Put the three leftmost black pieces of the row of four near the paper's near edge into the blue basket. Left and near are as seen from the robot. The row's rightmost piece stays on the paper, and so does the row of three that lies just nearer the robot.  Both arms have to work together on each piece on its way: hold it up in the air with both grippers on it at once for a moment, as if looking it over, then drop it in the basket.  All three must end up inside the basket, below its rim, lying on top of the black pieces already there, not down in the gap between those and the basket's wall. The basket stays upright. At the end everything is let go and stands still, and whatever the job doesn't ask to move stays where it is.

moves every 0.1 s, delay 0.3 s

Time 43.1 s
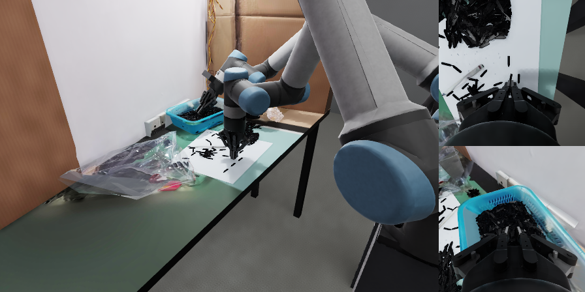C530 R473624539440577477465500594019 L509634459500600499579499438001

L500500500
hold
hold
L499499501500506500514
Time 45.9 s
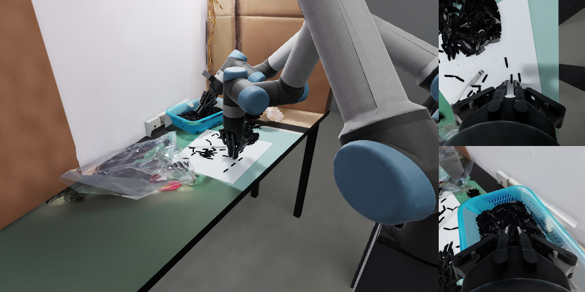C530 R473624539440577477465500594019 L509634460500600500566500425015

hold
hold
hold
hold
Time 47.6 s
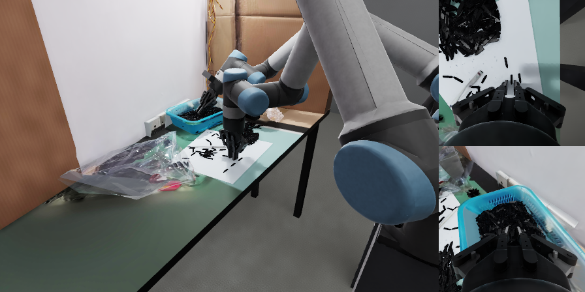C530 R473624539440577477465500594019 L509635460500600500566500425015

L501498499500500500495
L501498499500500500495
L501498499
L501498499
L501498499
L500498499
L500492499
L500487500
L500485500
R511485484499492502500 L491472517506498495495
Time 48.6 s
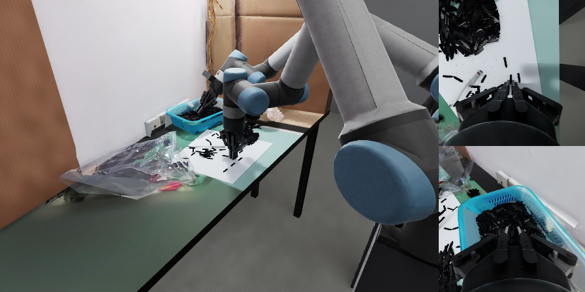C530 R473624539440577477465500594019 L509635460500600500566500425005

R521471469497485504500 L481461535511495490495
R531456454496478506500 L472450551517492485495
R538444445495473508500 L465442563520490481495
R530453456496478506500 L470453551517492485495
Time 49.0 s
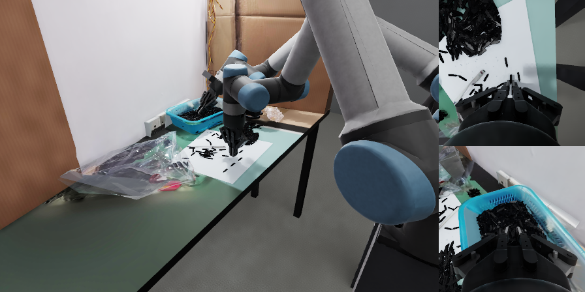C530 R474624538440577476463501593019 L509631461501600501566500425005

R532450453496477507500 L468451553518492484495
R534448451495476507500 L467450555519492483495
R538443446495474508500 L464446561520491481495
R530453457496479507500 L470457549516492485495
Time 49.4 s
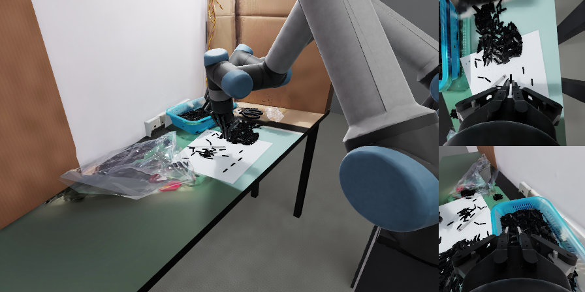C530 R482614526443573462446502584019 L502619474514598516571501430005

R532450455496478507500 L468455551517492484495
R525460465497483506500 L474465540513493487495
R520466471497486505500 L479473532511495489495
R514476481498491503500 L485483521507496493495
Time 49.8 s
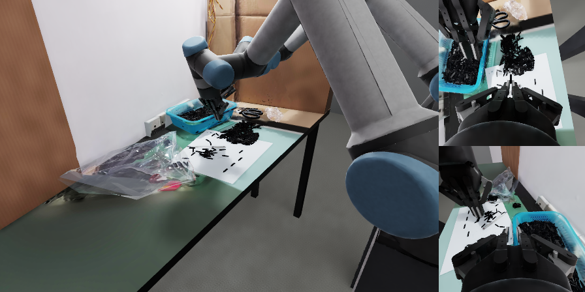C530 R490603514448568448430502572019 L495607488526591532576502435005

R508484488499494502500 L490491512504498495495
R504489494500497501500 L493497506502498497495
R501492497 L495500502
R500494498 L497502500
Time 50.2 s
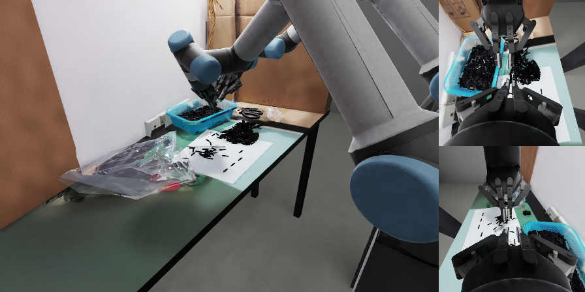C530 R495595507453565440422501563019 L491599496532585542579501438005

R499495499 L497503500
R499496499 L498503499
R499497500 L498502500
L499502500
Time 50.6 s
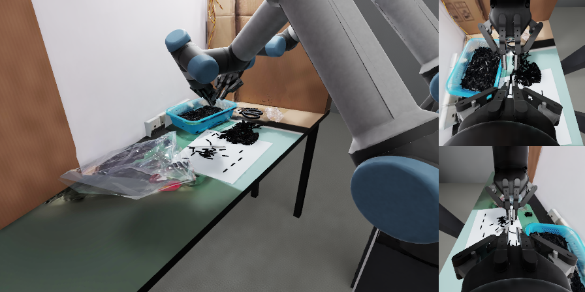C530 R496594506454564439421501561019 L490598497533584543579500439005

hold
hold
hold
hold
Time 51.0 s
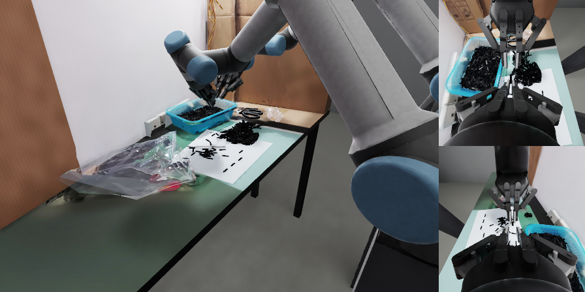C530 R495593506453564439421500561019 L489598497533584543580500440005

hold
R498501498
R497502496
R496502494
R495503494
R495504493
R495504494
R496505494
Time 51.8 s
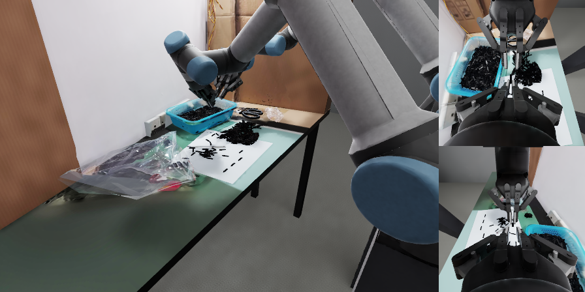C530 R495593505453564439421500561019 L489599497533584543580500440005

R496505495
R497506496
R497506496
R497507497
